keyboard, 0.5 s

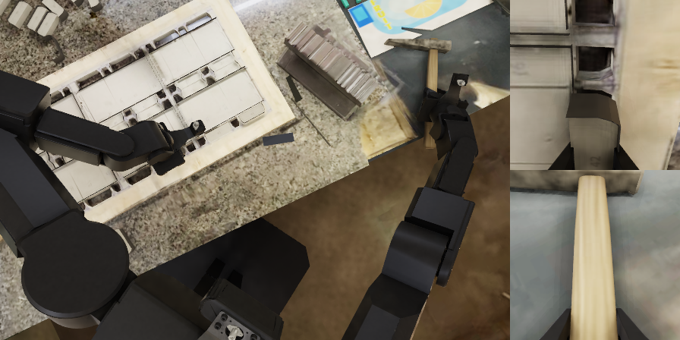R 468 872 303, 8 62 78, 100 -1 -9, 26. L -202 814 127, 0 100 1, 49 1 -87, 22. Camera 864, 0 99 11, 100 0 0

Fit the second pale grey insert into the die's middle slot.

R> x26 L> a1 f5 x11
